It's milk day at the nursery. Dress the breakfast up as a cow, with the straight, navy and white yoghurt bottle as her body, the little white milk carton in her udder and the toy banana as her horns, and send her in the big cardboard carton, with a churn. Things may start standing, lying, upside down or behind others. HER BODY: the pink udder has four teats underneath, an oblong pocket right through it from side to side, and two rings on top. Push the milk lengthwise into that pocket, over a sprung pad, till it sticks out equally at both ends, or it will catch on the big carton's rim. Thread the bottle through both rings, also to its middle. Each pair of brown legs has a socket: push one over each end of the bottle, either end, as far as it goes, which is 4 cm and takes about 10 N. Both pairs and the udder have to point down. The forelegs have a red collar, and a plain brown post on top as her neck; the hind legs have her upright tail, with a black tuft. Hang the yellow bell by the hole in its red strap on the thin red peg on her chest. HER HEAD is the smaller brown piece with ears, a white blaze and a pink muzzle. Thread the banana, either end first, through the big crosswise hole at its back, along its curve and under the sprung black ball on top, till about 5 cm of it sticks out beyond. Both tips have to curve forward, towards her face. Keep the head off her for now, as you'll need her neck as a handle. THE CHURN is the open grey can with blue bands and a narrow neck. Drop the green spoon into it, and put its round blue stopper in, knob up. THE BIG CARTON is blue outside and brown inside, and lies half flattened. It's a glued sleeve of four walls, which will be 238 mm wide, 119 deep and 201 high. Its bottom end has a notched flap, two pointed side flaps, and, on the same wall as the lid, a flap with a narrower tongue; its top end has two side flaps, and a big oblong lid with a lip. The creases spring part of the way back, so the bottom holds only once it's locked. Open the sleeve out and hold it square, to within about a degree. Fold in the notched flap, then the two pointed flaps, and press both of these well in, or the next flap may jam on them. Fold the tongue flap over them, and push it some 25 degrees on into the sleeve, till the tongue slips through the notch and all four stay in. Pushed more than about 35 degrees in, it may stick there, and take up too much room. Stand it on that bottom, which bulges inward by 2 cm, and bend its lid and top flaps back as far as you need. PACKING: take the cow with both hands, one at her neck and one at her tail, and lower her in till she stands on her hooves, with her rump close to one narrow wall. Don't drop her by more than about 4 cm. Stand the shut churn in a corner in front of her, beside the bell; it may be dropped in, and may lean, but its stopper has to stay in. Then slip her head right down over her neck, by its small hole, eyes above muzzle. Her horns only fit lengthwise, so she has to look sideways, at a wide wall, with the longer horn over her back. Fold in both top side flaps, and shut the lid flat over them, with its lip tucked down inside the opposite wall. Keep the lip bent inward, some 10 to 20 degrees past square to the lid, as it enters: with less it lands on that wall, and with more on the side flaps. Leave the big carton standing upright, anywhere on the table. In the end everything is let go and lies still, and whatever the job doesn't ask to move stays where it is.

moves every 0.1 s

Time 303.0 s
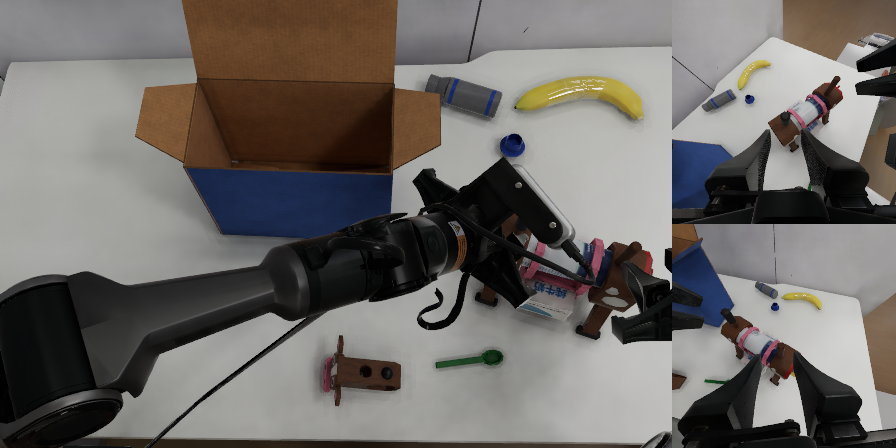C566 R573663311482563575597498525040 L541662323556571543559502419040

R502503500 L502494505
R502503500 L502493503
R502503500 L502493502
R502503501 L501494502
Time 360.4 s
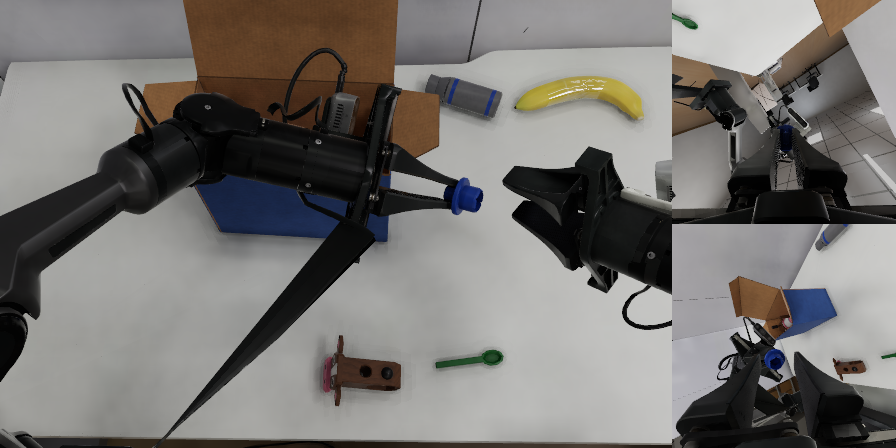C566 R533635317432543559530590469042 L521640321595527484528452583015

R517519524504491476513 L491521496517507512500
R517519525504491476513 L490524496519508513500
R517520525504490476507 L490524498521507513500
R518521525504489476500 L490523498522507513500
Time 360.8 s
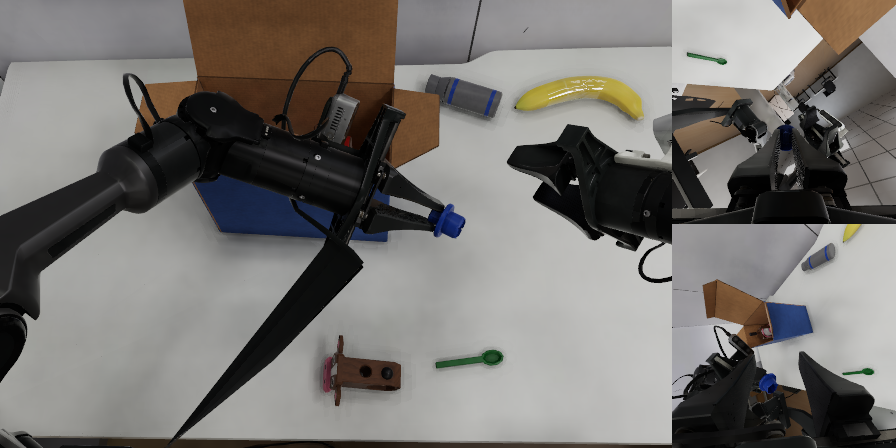C566 R539643327440560553557578475054 L517648319588544481544443570015

R518520525505488476500 L490522498522507513500
R519519526505488476500 L490523498522507514500
R519519526505488477500 L490524498521507514500
R518519527505487477500 L489525498521507514500
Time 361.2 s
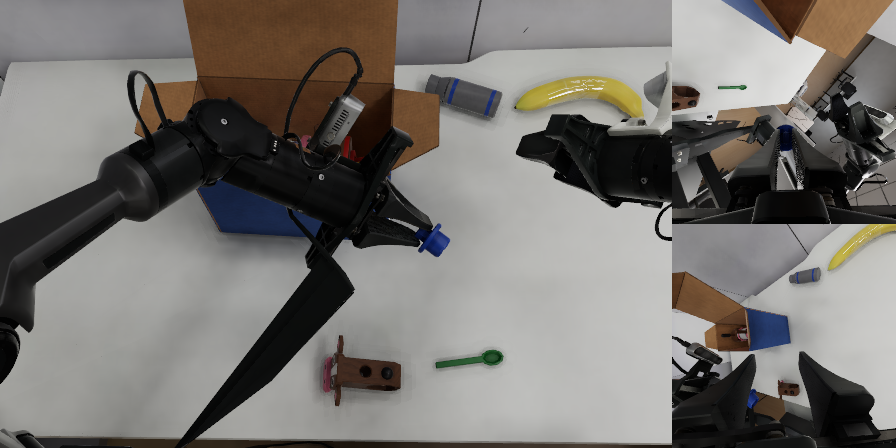C566 R545650335450572547577562487054 L514655318579559484558437552015

R517520527504486478500 L488525498521507514500
R516520527504486478500 L488525499522508513500
R516520526505485478500 L489525500522508513500
R515520526505485478500 L489525500522508513500
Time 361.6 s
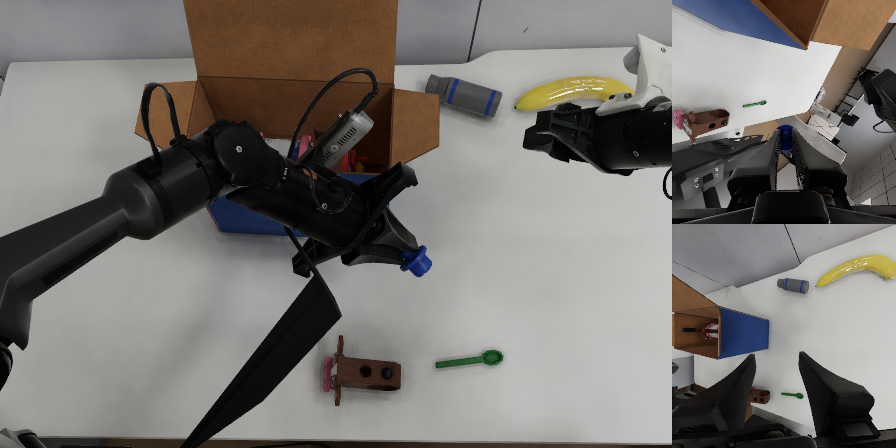C566 R550657343460581542590543502054 L511662316568573489571438533015

R514519527505484479500 L488524500522507513500
R513519527504484479500 L488523500522507513500
R512519527504483480500 L489522501522508513500
R510519527504483480500 L489521501522507513500
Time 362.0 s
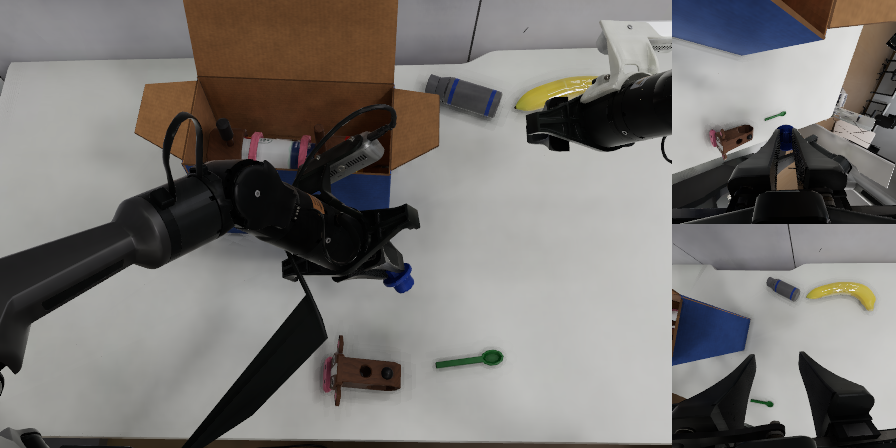C566 R554663350469587538595526517054 L508669315557582498581443515015

R509518527505482481500 L489521501522507512500
R507518527505482481500 L490521501522507512500
R506518527505482481500 L490520501522508511500
R505518527504482481500 L491519502522508511500
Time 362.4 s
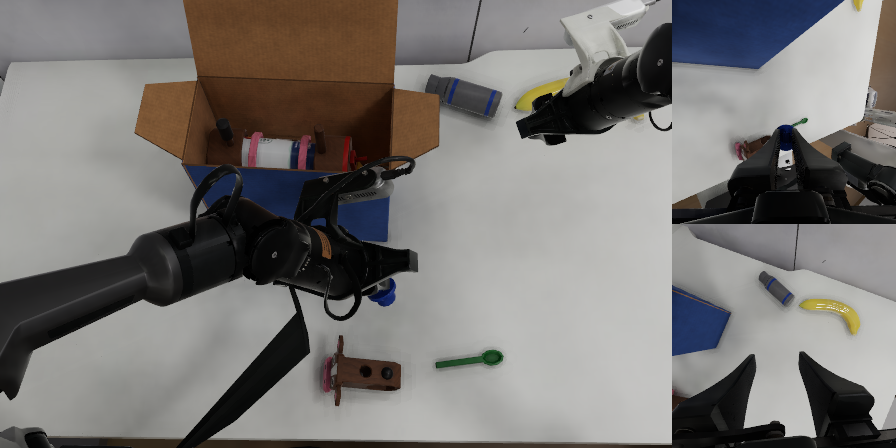C566 R556670358479591536593507537054 L504677313545589511589455496015

R503517527504482482500 L494518503522509511500
R501517526504481482500 L498518503522509510500
R499517526505481483500 L508519505521511509500
R498517526505480483500 L516522507519512509500
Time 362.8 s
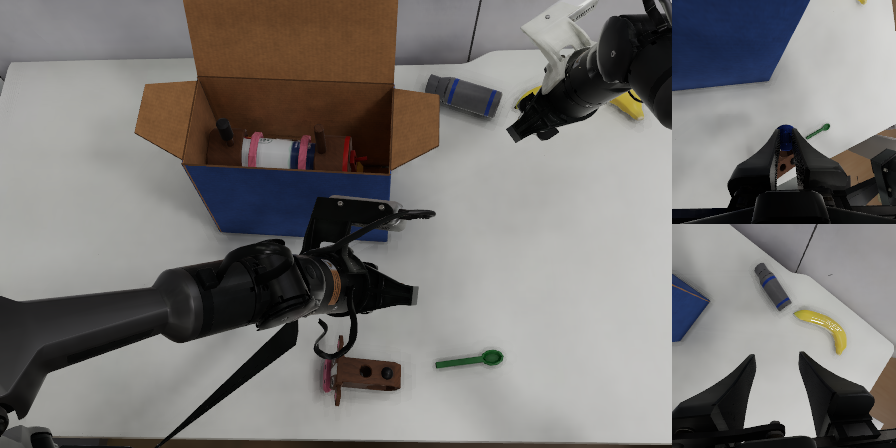C566 R556678367490593534581488557054 L502684314533590529594474477015

R496515525505481484500 L528522510517513508500
R496514523504483485500 L537519512516514506500
R496510519504486488500 L537512512513512503500
R496509517504487489500 L539511511511512502500
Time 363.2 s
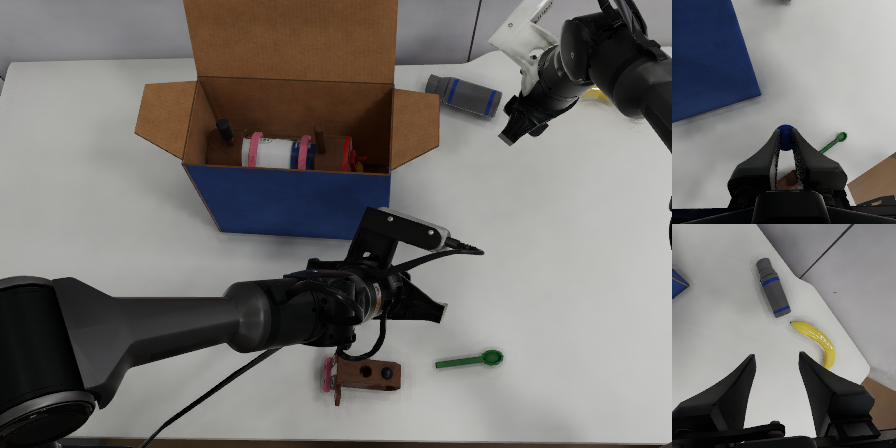C566 R554683373497594535567476570054 L511691318528587540592488462015

R494508517504487489500 L541512512510512503500
R493508518504486489500 L542512511510513503500
R491510519504485488500 L541515512511513504500
R489512520504483488500 L540517512511513505500
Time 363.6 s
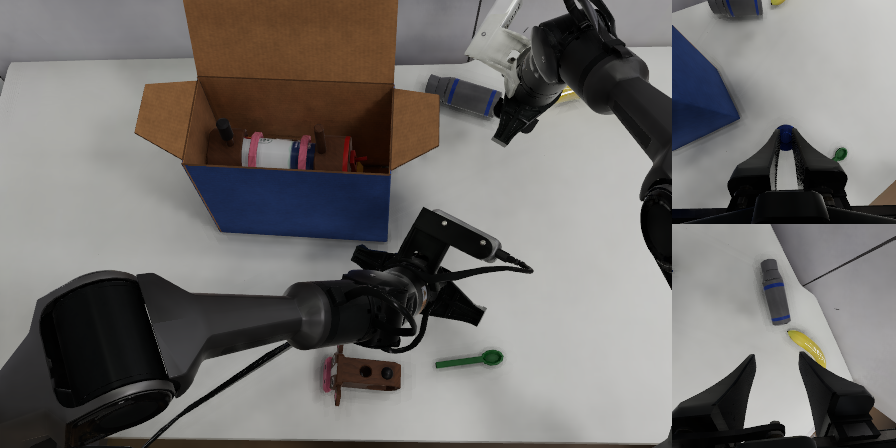C566 R552687378503593537552467579054 L525696322530584545586495450015

R491509516504486490500 L531513509509510504500
R488510516504485489500 L518513504505506502500
R485511518504483488500 L510514501503504501500
R481512521504484488500 L506513500502503500500
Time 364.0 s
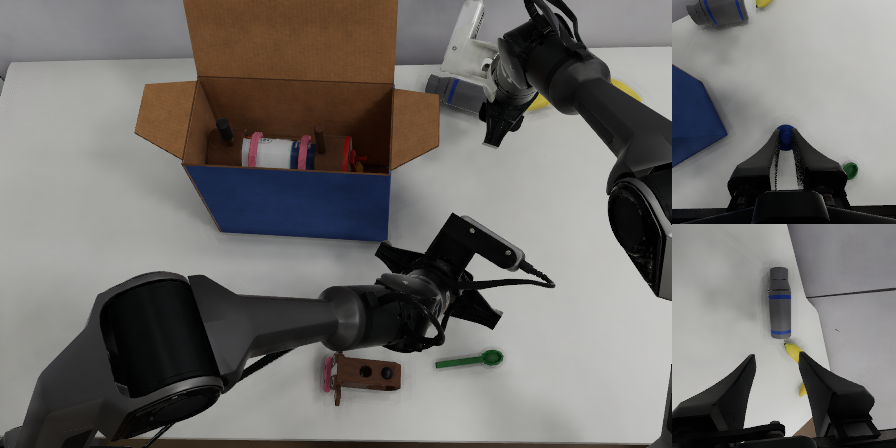C566 R548692382506592539537462585054 L530701324530583548584501445015

R480512521504486490500 L505511499
R480511520503491493500 L505508498
R481511519502494495500 L505508497
R481510517501497497500 L505507496
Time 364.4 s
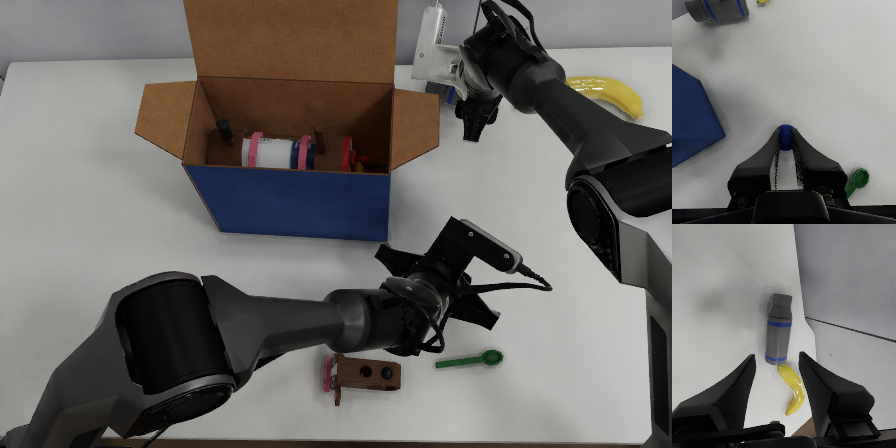C566 R540698390508590543522457587054 L530704325529582549584503446015

R481510515 L505505495499503499500
R489506509 L505503495499503499514
R496502504 L505503495499503499513
R502499501 L505502495499503499508
